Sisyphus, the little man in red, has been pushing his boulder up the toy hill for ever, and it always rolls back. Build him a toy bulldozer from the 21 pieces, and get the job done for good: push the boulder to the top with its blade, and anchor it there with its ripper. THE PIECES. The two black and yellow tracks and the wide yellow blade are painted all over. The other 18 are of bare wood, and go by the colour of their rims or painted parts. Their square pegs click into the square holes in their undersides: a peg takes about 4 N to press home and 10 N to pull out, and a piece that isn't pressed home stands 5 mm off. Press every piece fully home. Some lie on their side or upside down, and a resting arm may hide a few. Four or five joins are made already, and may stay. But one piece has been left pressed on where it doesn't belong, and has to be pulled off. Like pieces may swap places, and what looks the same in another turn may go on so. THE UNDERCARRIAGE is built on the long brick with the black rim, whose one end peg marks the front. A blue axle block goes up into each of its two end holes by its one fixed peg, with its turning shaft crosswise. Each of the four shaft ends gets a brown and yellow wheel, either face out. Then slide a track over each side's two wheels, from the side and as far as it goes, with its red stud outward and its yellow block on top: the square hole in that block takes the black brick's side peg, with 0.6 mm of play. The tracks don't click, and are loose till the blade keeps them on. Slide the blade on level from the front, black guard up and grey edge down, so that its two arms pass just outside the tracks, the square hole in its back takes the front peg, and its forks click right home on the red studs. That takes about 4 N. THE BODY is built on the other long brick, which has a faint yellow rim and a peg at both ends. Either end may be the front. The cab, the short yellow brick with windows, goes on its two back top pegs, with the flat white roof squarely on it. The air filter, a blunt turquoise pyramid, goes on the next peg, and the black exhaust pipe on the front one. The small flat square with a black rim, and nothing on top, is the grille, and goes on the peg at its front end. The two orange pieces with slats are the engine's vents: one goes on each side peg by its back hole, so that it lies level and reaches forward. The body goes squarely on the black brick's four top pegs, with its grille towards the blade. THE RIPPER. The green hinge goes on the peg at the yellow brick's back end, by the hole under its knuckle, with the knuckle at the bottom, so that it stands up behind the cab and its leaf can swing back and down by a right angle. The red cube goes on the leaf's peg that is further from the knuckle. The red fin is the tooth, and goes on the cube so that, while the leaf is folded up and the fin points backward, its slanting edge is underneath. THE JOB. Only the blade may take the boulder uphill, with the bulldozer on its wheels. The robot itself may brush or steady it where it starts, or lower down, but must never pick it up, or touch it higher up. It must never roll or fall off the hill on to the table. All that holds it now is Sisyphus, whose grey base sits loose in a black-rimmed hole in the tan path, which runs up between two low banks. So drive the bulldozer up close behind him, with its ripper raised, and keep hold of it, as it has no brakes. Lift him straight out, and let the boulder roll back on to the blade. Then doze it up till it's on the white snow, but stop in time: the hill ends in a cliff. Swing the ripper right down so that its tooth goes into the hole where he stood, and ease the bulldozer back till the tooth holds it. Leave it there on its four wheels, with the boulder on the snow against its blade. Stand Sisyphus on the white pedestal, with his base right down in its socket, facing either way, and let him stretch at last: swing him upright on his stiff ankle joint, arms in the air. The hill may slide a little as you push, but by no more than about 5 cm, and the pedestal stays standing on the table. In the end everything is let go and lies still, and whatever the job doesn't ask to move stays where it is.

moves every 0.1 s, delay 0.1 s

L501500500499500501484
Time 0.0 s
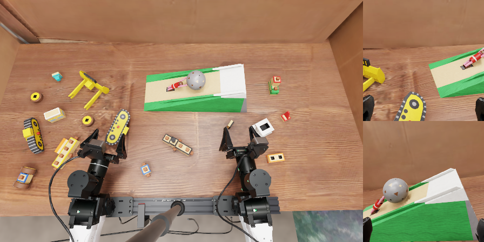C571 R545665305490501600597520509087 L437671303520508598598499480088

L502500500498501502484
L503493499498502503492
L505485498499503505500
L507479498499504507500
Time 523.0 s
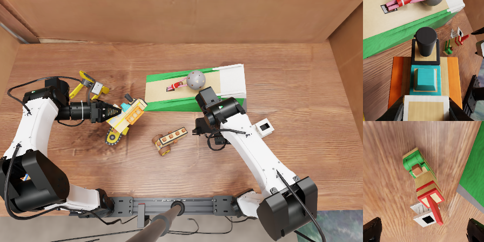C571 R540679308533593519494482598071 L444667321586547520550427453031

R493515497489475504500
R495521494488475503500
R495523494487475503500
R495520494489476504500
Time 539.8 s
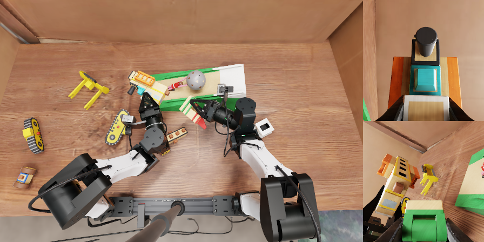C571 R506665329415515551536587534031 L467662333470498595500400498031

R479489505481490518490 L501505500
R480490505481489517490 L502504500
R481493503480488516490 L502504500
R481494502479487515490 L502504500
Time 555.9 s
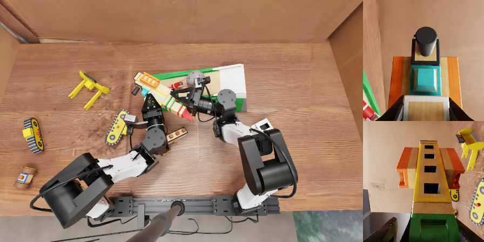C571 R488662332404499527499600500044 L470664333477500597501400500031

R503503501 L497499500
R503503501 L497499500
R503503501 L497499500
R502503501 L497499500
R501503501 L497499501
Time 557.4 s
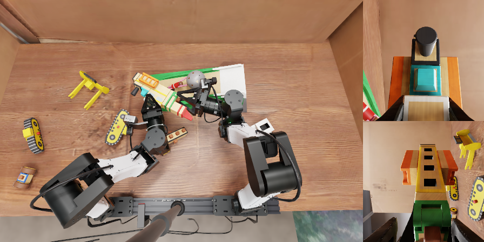C571 R494662331404500527499600498044 L469664333475500597501400500031

R519491488504500500500 L499487503503500497490
R518494486503500500500 L498475505506500495490
R520496482502502500500 L497472508505501498490
R522497480501503500500 L494469511504501501490
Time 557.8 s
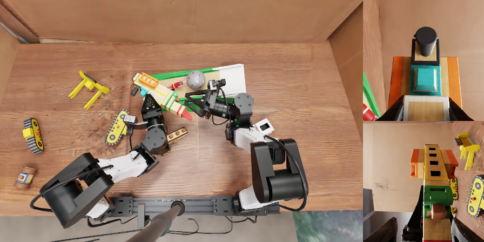C571 R501660328404499530499600500044 L469664333474500597502400501031

R524497477501505500500 L490469513502501506490
R524498475501506500500 L490469514500502509490
R520499476501505500500 L489472515498504512490
R517500478501505500500 L488473515498505514490
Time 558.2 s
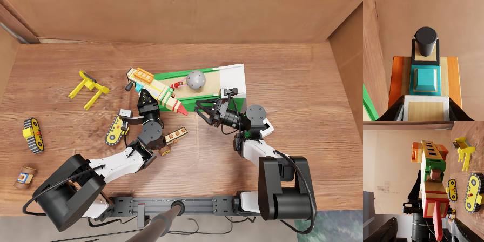C571 R510660321407499536499600501044 L464662337471502596514401506031

R511501484501503500500 L487473515497505515490
R508501487501502500500 L488474515496505516490
R503505494499501500500 L488474514496506516490
R501508497497500500500 L487473513496506515490
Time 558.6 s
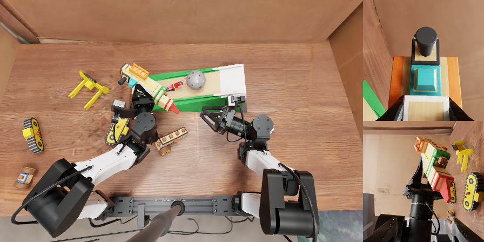C571 R514661317409498541499600502044 L458661341471507596534407517031

R500506499 L485474511496506516490
R500505499 L484473511496507516490
R500505499 L484474510495507516490
R499505499 L484474509495507516490
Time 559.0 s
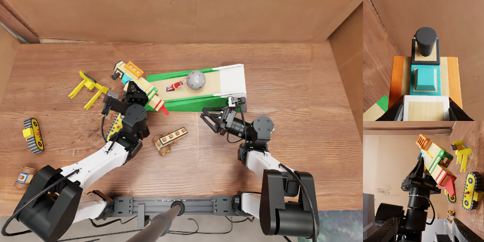C571 R514661316409499541499600501044 L451662344472514595553420527031

R499505499 L483473507495508515490
R499505499 L482474506495508515490
R499505499 L483474504495508514490
R499505499 L487473504497508512490
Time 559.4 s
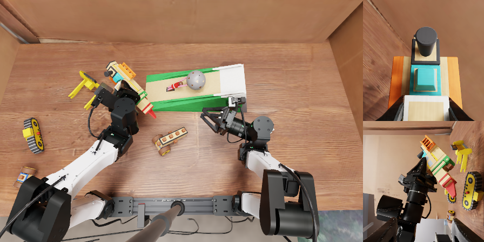C571 R514661316409499541499600501044 L443663345473523593569437536031

R499505500 L490473503499507510490
R500504500 L492473503500507507490
R500503500 L494474502501506505490
R499502500 L494473502502505504490
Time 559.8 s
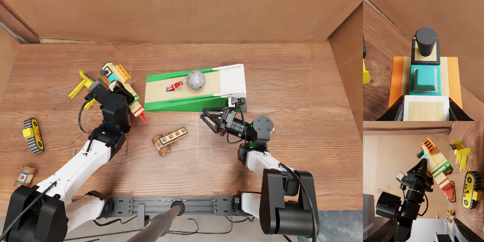C571 R514661316409499541499600500044 L438663345474530592578450538031

R499502500 L495473502503505503490
R499502500 L494473502503504503490
R499502500 L494473501503504503490
R500502500 L497472502505503501490
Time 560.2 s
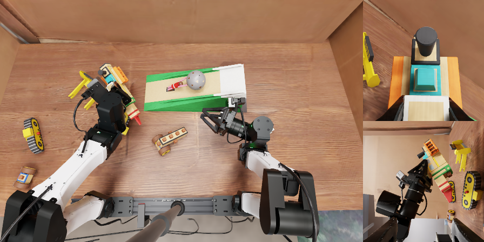C571 R514662316409499541499600500044 L436664345475534591582458538031

L499472503507503499490
L501472503507502498490
L500473503507502498490
L500472503507501497490
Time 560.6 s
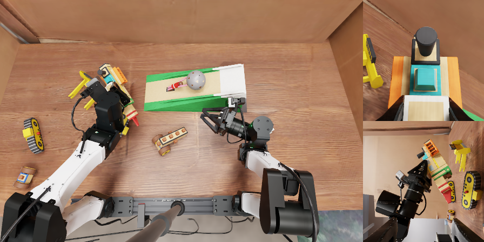C571 R514662316409499541499600500044 L435664344476534591584460538031

L500472503507501497490
L500472503508501497490
L500472502508501497490
L500473502508501497490
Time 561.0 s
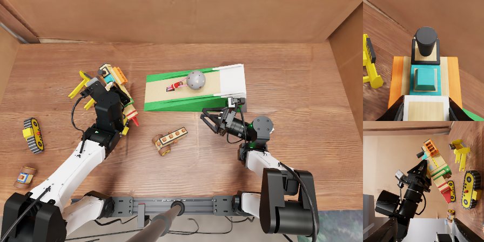C571 R514662316409499540499600499044 L435664344476535591584461537031

L500473502508501497490
L500473502508501497490
L500473502508501497490
L500473502508501497490
L500477503507501497490
L500485503504500498490
L500494501
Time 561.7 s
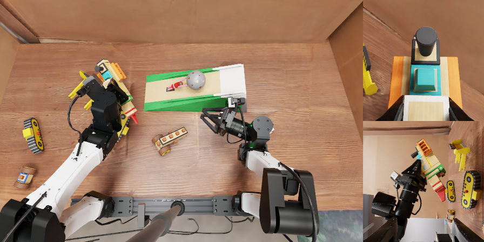C571 R514662316409499540499600500044 L435658345477530593583457535031

hold
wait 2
L492501497495502505490
L483503494490504510490
L477502490487506514490
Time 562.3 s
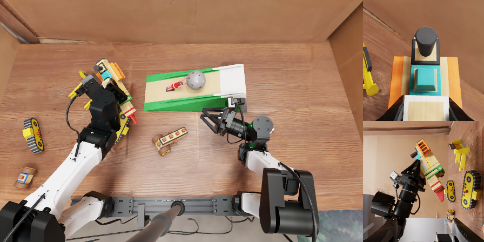C571 R514662316409499540499600500044 L433658344477533592584460536031

L478501489487509516490
L481501487487512516490
L482503485485513516490
L484504482484514515490
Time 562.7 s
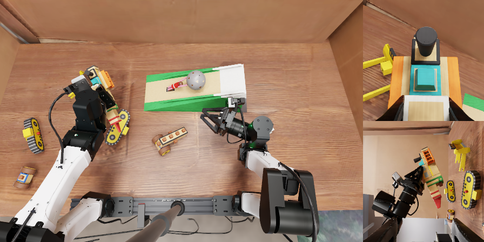C571 R514662316409499540499600500044 L423660339476544586591479536031

L485504481485515514490
L486509484485517513490
L486516487484518512490
L487525491482519510490
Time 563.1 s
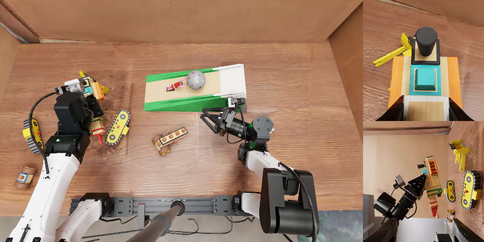C571 R514662316409499540499600500044 L415663332478557580596497528031

L487531493481520509490
L487534493482522507490
L487537491482524506490
L488536488483526503490
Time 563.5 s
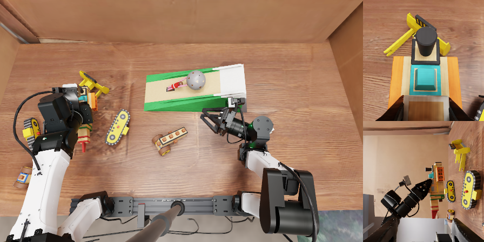C571 R514662316409499540499600500044 L407670327484569571599510514031

L490533487485527501490
L491529485489529498490
L493527482491530496490
L494522481496531494490
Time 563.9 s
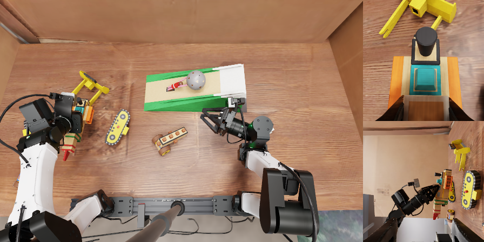C571 R514662316409499540499600500044 L399679321496580560599511492031

L496518481500531492490
L497512482507530491490
L498507484512529490490
L500511487516526490490
